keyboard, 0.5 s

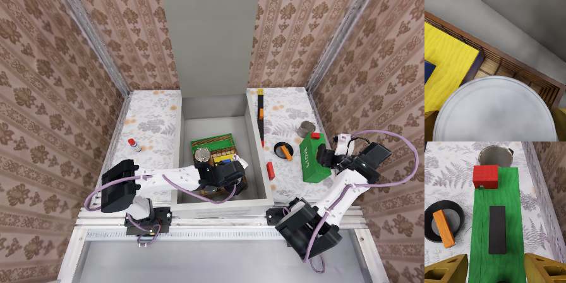R 445 669 321, 8 71 70, 99 1 -12, 44. L 68 753 258, 42 83 36, 67 -2 -74, 87. Camera 845, -3 87 50, 100 3 0

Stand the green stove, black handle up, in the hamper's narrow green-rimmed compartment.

R> x1 L> a9 r44 w3 q1 j1 z6
